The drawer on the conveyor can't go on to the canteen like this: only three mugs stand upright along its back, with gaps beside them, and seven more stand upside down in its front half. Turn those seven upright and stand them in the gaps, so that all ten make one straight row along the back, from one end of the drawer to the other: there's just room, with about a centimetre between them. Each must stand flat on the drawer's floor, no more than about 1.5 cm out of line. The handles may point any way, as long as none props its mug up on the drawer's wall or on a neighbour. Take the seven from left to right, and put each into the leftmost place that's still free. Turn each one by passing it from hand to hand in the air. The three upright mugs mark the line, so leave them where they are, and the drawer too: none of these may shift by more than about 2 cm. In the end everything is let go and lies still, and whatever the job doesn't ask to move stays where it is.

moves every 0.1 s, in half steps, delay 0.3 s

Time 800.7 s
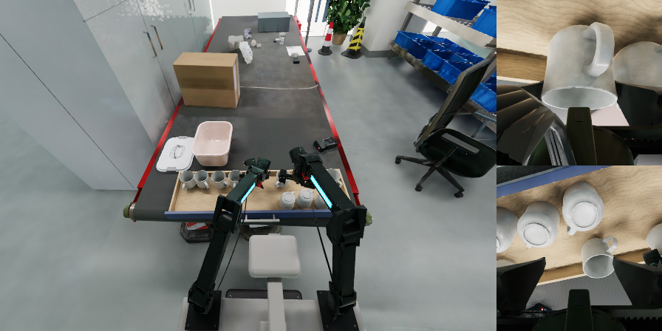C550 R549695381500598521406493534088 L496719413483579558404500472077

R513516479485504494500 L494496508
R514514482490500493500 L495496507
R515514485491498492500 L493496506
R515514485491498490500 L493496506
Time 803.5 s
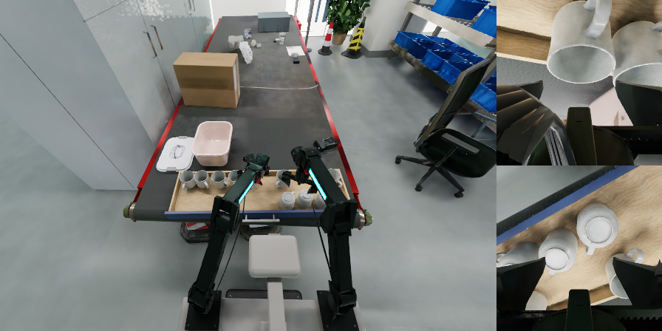C550 R552699377504600505412501547088 L495707413487578561404505472085

R482518506 L506456435464514422500
R483520504 L507456433464514422500
R483522504 L508448434466514422500
R481522503 L508442434466516421500
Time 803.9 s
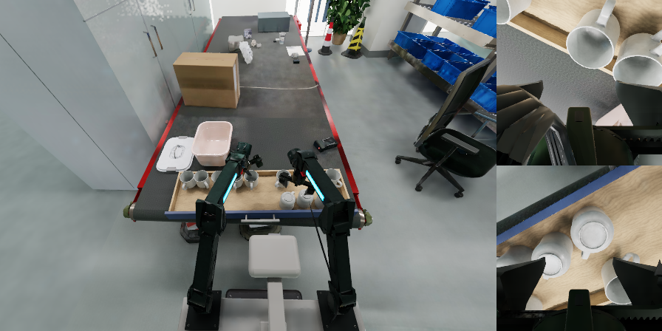C550 R549702377503600505412501547088 L493692405529584546415544472085

R481522505 L508440434467516419500
R481522505 L506438435467514419500
R483520504 L506438440469514424500
R486520503 L505436443471512429500
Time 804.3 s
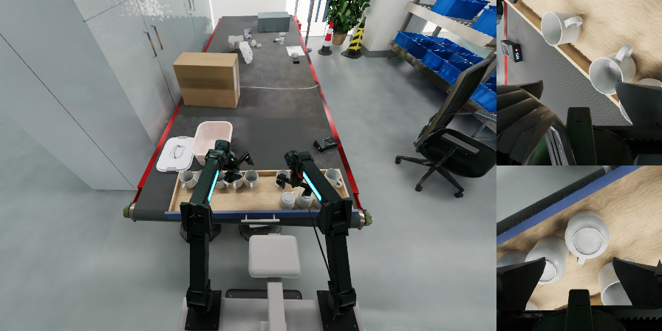C550 R546705377503600505412501547088 L492683396563571530437570467085

R490516504 L505450457479510448500
R492512503 L504462469485508463500
R495508502 L506478481492506479500
R495506502 L505486487495504487500
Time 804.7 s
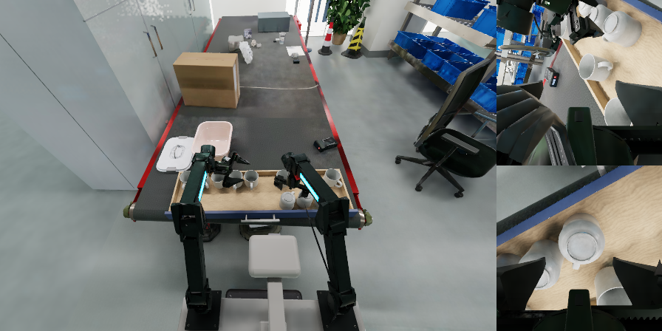C550 R544708377503600505412501547088 L491674387589543516468584456085

R497506503 L504492491497502492500
R497506503 L503492493497502492500
R497504503 L503490493497502492500
L503488493497502492500
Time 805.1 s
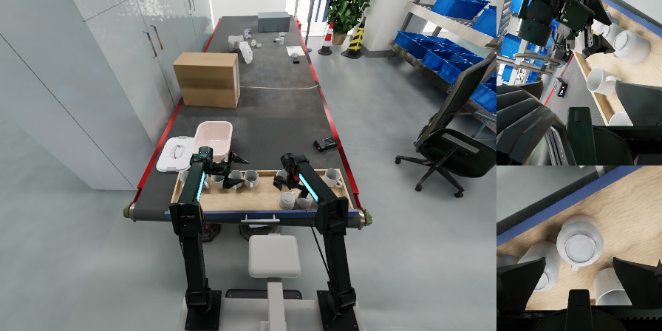C550 R543708377503600505412501547088 L491671385593535513475585453085

L502492494498502495500
L502496496
hold
hold
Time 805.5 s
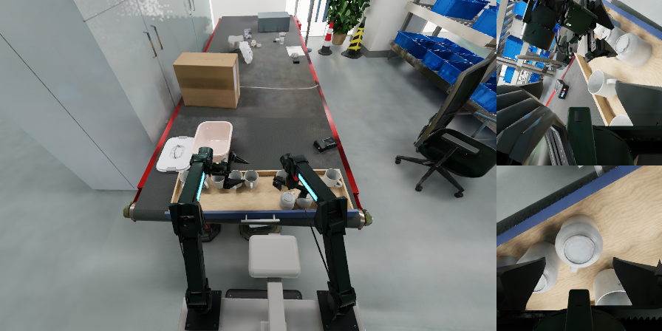C550 R543709377504600505412501547088 L491671385594533512477585453085

hold
hold
R500508500
R500516500
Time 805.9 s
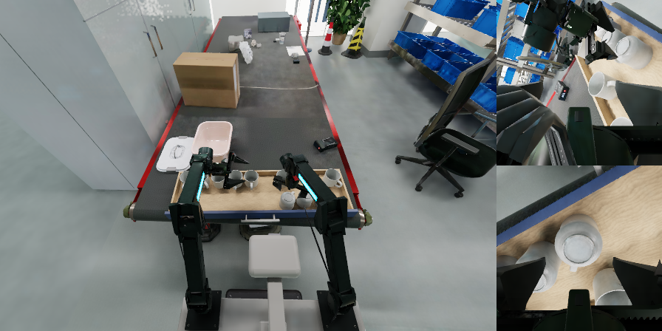C550 R543709378504600505412501547088 L492670384594532512477585452085

R500536500
R500548500
R500552500
R499550502
R498542504
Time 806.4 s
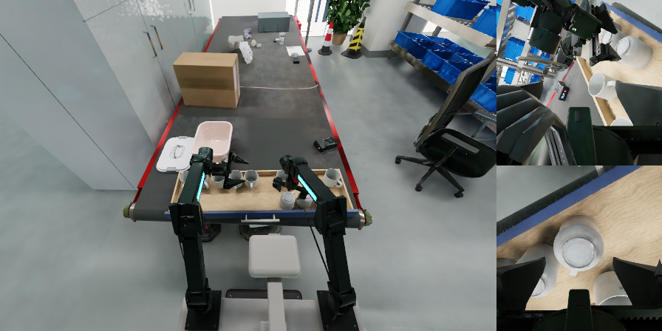C550 R543713377504600505412501547088 L492670384594532512477585452085

R498534504
R499522502
R500514500
R501508498
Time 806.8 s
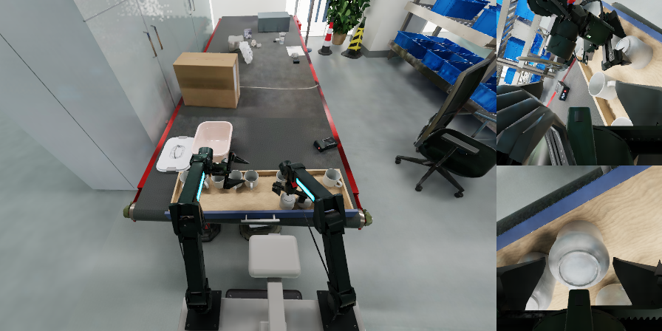C550 R543722377504600505412501547088 L492670384594532512477585452085

R501504498
R501504498500500500460
R501504498500500500460
R501502498500500500460
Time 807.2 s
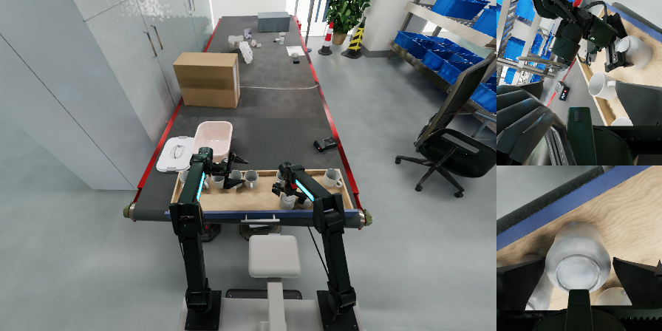C550 R543724378503600506412500547088 L492670384594532512477585452085

R501502498500500500460
R498502499498500499460
hold
R501488498 L502500501
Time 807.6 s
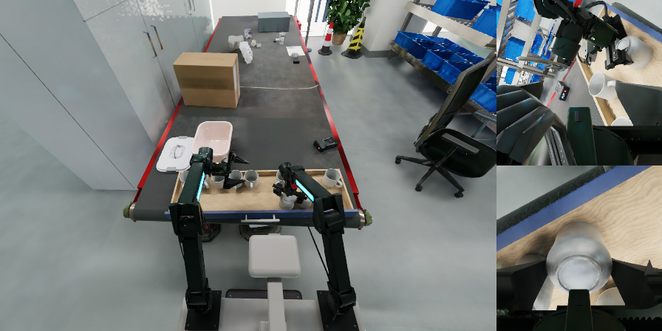C550 R543724378504600506412500547075 L492670384594532512477585452085

R501474498
R498438499504496502490 L508500501
R497402503510494502490 L513500501
R488376508530476502490 L514502502
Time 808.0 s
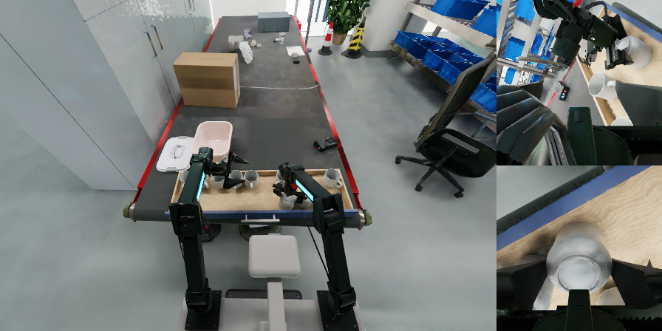C550 R543724378504600505412501547075 L492670384594532512477585452085

R483368510543462501490 L517504501
R477390518559448499490 L515504500
R474414526569440501490 L514504502
R471436531576436500490 L514504502
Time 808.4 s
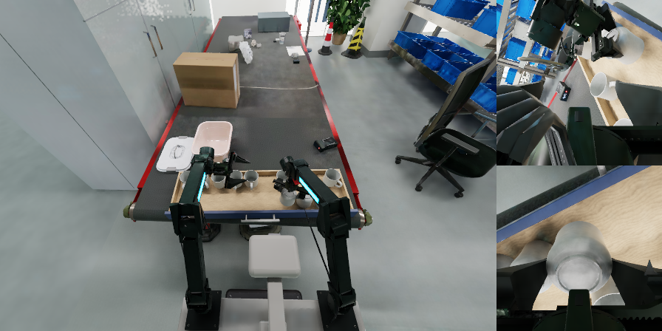C550 R541705377502598518407495537075 L494670385594531512478585453085

R467440538582434502490 L516506503
R459438539583432505490 L516506503
R457430540585430505490 L514506502
R459424539587430504490 L514506504
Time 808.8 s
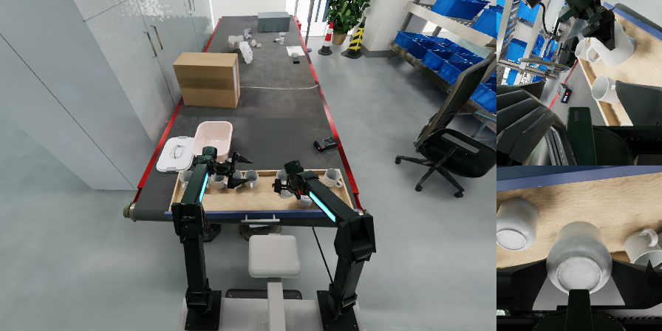C550 R538697378488584552401488496075 L497670385594531512478585453085

R460422533587432504490 L514506504
R458420528589432505490 L514506502
R458418523589430505490 L516506503
R457418519590428503490 L516504504
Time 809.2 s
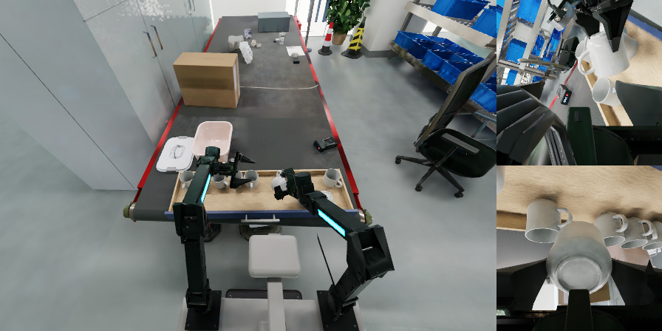C550 R533694381463560571410495458075 L499671385594531512478585453085

R460422511588430503490 L516506504
R464426504584434503490 L512506503
R469428502579440503490 L512506503
R477438497562456502490 L508504501
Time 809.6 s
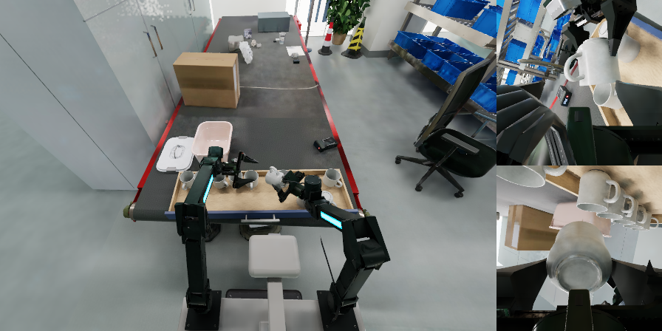C550 R528688386432525569434519428075 L502671385594531512478585453085

R485452494545470502490 L506504502
R492464494526484500490 L504504502
R497472497515492500490 L501504503
R498476499511496500490 L499504502
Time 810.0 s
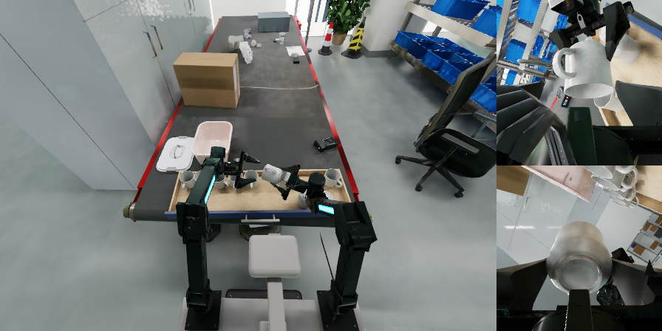C550 R523681387413501549457545422075 L504671386594531511478585453085

R500478500511496500490 L499504502
R500478500511498500490 L499504502
R500478500511498500490
R500482500508498501490
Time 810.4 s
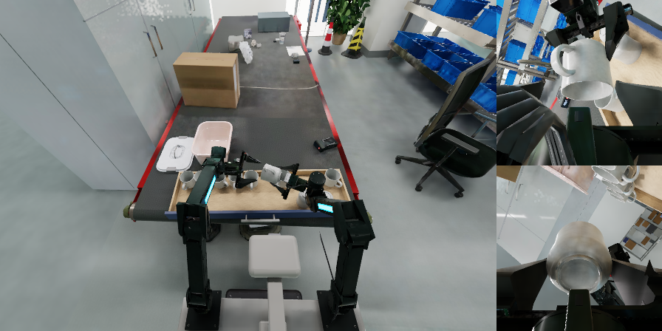C550 R522680387411499545460549422075 L505671386594531512478585453085

R500488500
R500494500
hold
hold
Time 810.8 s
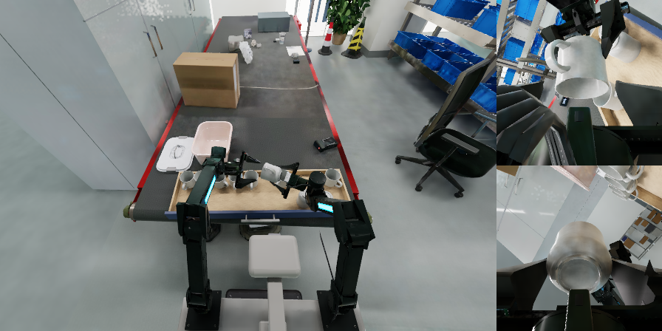C550 R522678387410497544461552424075 L504672386594532512477585452085

hold
L507504503
L515508506
L528516512502498501500
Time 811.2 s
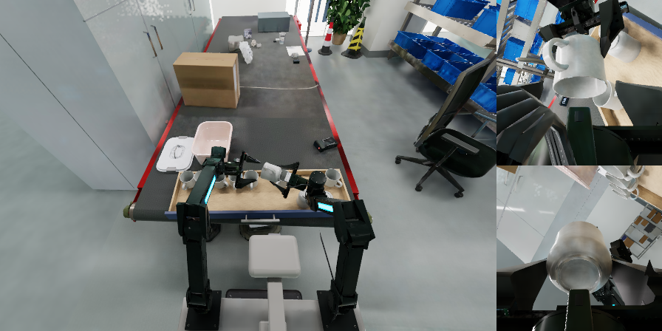C550 R522677387410497544461552424075 L504672386594532512477585452085

L536524517
L541526522
L539526521
L532520518
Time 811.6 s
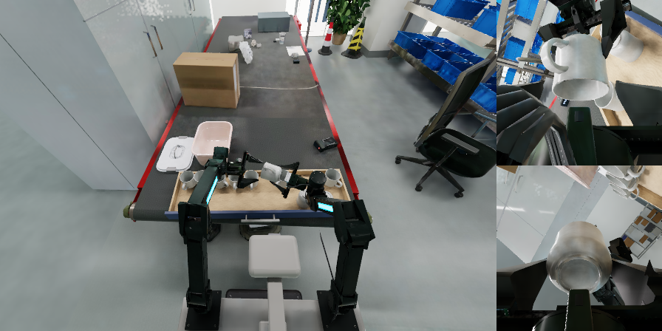C550 R522677387410496544461552424075 L508673387594532513477585453085

L525514517
L518508514
L511506511
L504504506
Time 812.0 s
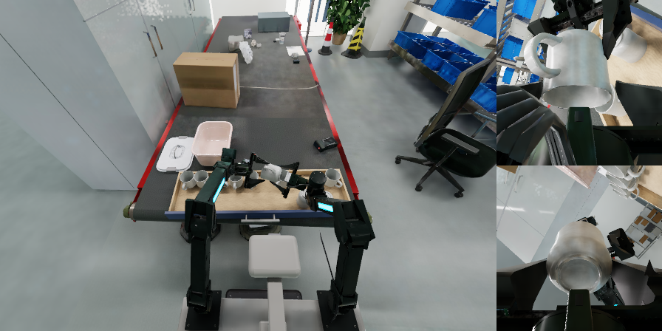C550 R522677387410496544461552424075 L515677389594532513477585453085

L502502505
L502502505500498500460
L502504505500498500460
L500504504500500500460
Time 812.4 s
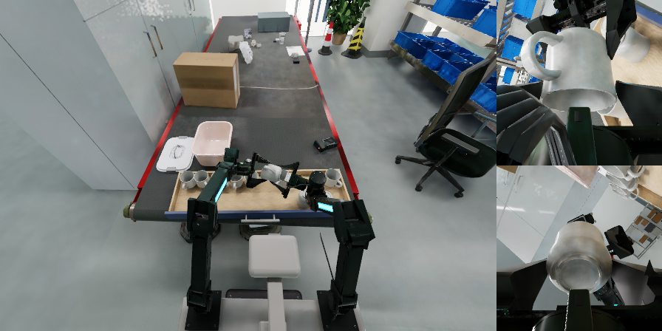C550 R522677387410496544461552424075 L517678390594532513477585453085

L501504503500500500460
L499502502500500500460
hold
hold
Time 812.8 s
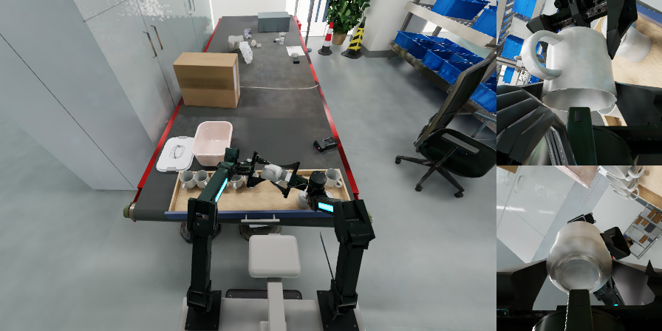C550 R522677387410496544461553424075 L517678391594532513478585453073

R499498497498500499514
R499498497498500499514
R509500493500500500512 L500502504507500505490
R524512490 L504494502515504506490
R550518480490506498500 L506494511532506516490
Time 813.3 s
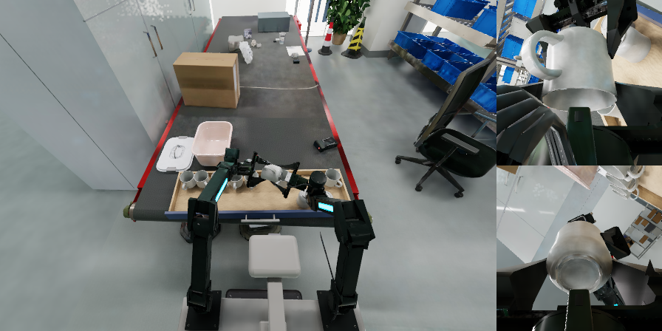C550 R522675387410496544461553425086 L517680392593534514477584452073

R573516472483512499500 L507500520547506527490
R578522474468528499500 L511504526558510538490
R573532481454540500500 L511506531562514544490
R561538495443552502500 L508508532564518549490
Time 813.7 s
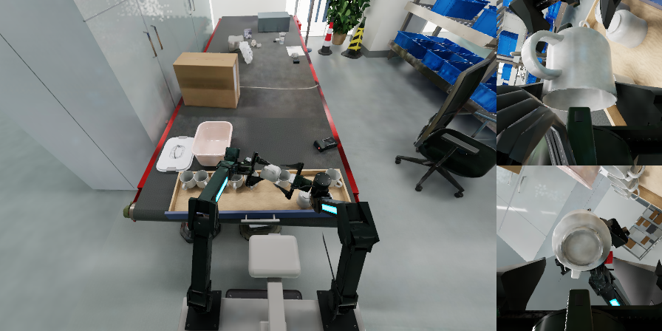C550 R528676384411497546459552425088 L516681394590539519470587462073

R552544505436558503500 L506512531563520551490
R547548507432560502500 L506510533560522554490
R543550505431560503500 L507510534559524555490
R546550504431562503500 L507524534556528557490
